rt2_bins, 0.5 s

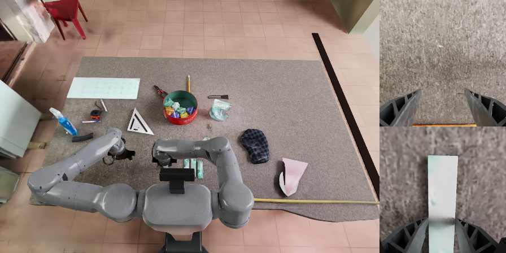R 320 108 14, 0 0 -100, 0 -100 0, 29. L 302 321 136, 0 0 -100, 0 -100 0, 50. Camera -151 -35 1303, 50 0 -86, 1 -100 1

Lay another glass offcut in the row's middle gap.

0 128 128 136 128 128 128 143 128 128 128 128 128 128 100
